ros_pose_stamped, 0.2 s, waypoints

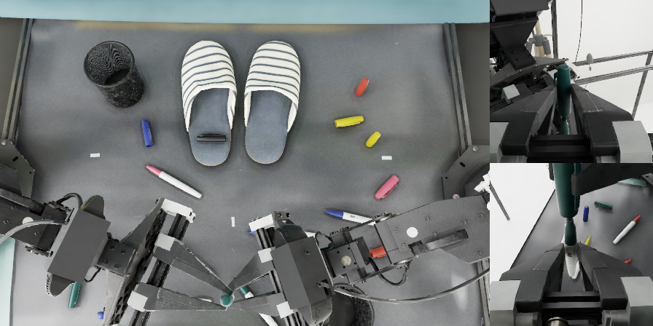R -167 -4 225, -31 84 -45, 94 34 0, 10. L -167 9 302, -34 -94 0, -94 34 1, 11. Camera -159 -21 784, 28 1 -96, 2 -100 -1
right_pose: {position: {x: -0.1666, y: -0.0041, z: 0.2246}, orientation: {x: -0.489, y: -0.696, z: -0.301, w: 0.431}}
right_gripper: {position: 0.0103}
left_pose: {position: {x: -0.1666, y: 0.0092, z: 0.3022}, orientation: {x: 0.410, y: -0.578, z: 0.403, w: 0.579}}
left_gripper: {position: 0.0112}

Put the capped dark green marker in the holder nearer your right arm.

right_pose: {position: {x: -0.1671, y: -0.0041, z: 0.2247}, orientation: {x: -0.490, y: -0.695, z: -0.302, w: 0.430}}
right_gripper: {position: 0.0000}
left_pose: {position: {x: -0.1661, y: 0.0100, z: 0.3074}, orientation: {x: 0.410, y: -0.577, z: 0.404, w: 0.579}}
left_gripper: {position: 0.0000}
